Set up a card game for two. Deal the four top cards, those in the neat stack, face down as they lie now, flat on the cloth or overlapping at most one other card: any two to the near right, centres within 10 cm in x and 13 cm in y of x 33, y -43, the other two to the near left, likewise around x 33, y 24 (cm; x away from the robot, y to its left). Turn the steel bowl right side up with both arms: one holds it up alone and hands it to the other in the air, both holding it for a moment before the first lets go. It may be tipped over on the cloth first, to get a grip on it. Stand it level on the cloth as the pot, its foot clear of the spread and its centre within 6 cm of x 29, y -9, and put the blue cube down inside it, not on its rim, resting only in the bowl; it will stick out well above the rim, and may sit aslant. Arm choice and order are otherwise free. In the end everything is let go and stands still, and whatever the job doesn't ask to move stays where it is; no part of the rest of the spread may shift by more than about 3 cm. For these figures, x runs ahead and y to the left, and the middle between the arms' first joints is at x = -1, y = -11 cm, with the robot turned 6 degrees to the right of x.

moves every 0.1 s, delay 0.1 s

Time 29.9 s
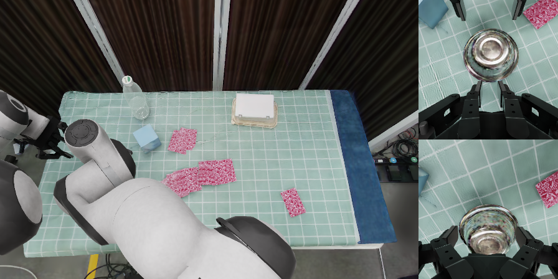C567 R415707311481598507465500406082e505596234 L385700323531594488464500407023e424571252

hold
hold
hold
hold
hold
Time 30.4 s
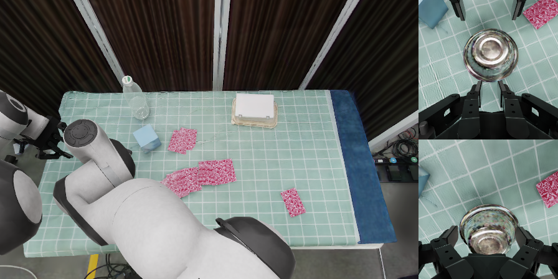C567 R415707311482598507464500407082e504597234 L385700323531594488465500406023e424572253

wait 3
R499509499 L501510498
R497518498 L503520497499499500500
R496525499 L504527497
R495524500 L504525499
R497512501 L502512500
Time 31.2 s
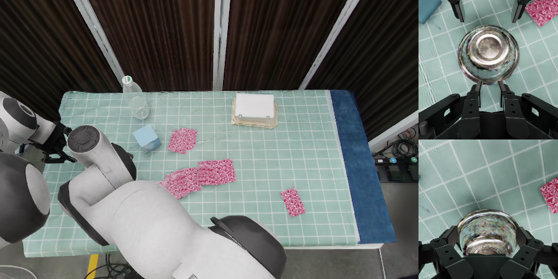C567 R414716311482598507465500407082e503600235 L386709321531594487465498406023e424575256

R498510501 L500510501
R498511501 L501511501
R498515500 L501515501
R497511501 L501512501
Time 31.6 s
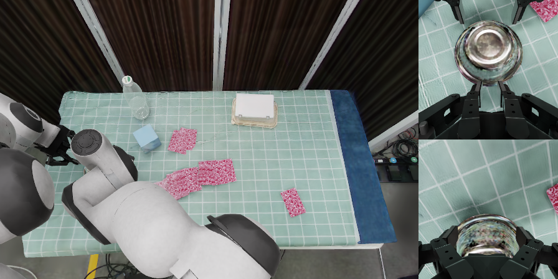C567 R414720311482598507465501407082e501603236 L387714321531594487465498406023e424577258

R496505501 L502506501
R495504502 L504504500
R497505501 L504504500
R496504502 L504503499
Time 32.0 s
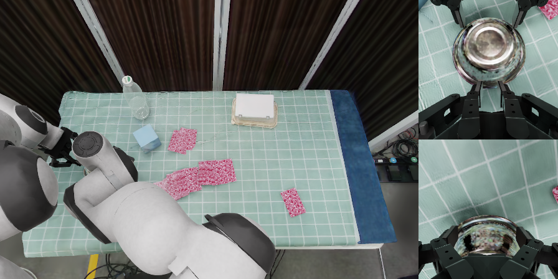C567 R413722311482598507465501406082e501605236 L388715321531594487465498406023e424578259

R494500502 L504501499
R493499502 L506500498
R494501502 L507499499
R496502502 L506499498
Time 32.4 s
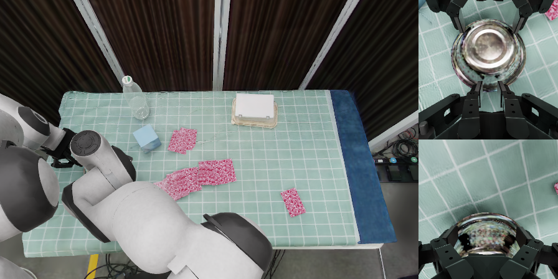C567 R411722312482598507464500407082e500607237 L388716321531594487465499406023e424578259

R496502502 L506499498
R496502501 L506500498
R496502501 L506499498
R496502501 L506499498
R496502501 L506499498
R496502501 L506500498
R496502501 L506500498
R496501501 L507498498
R496500501 L507496498
R497499501 L508493497
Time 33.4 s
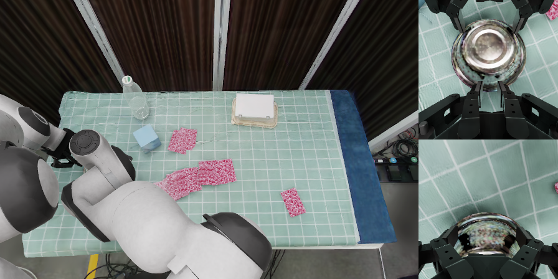C567 R411722312483598507464500407082e500607237 L388715321530594488465499406023e425577259

R497498501 L509492497
R498497500 L510490496
R498497500 L511489495
R498496500502499505500 L512488494
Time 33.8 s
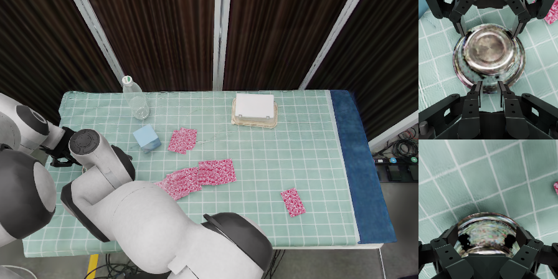C567 R412721312483598507464500407082e501606237 L389712321530595488465499406023e425575256

R498497500503499508500 L513488494
R499497499504500511500 L515487494
R500497499504500511500 L516487493
R500496498504500511500 L517487492
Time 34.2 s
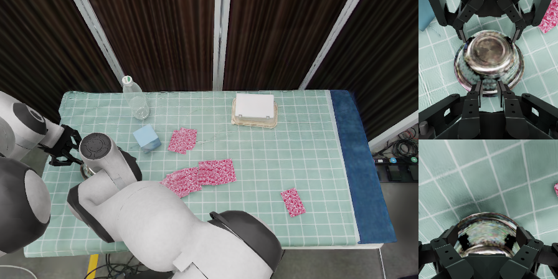C567 R412719312472595511465501406082e504602238 L392706320530595488466499406023e426571252

R500497498504500511500 L517488492
R500497498503499511500 L518489492
R500497498503499511500 L518490492
R501498498503500510500 L518491492500500502500
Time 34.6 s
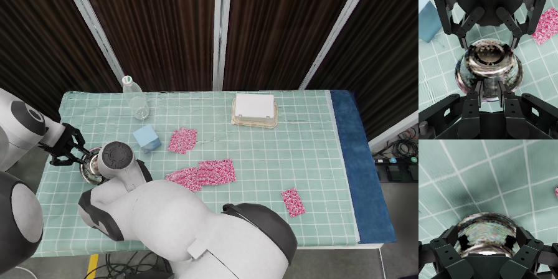C567 R413718311459590515465500406082e509599241 L396701318530595488465499406023e428567247

R501498498504500510500 L518493492502500505500
R501499498504500509500 L518493491504500510500
R501499498503500509500 L518494491504500512500
R501499498503500509500 L519494491504500513500
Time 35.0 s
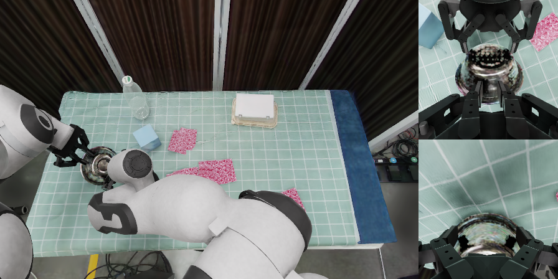C567 R415718311448583520465500406082e516600247 L401697317518598493466500406023e430562238

R501500498503500509500 L518495491504500512500
R501500497503499509500 L518496490505500513500
R502500497503499508500 L518497490505500513500
R503501496502500507500 L519498490505500514500
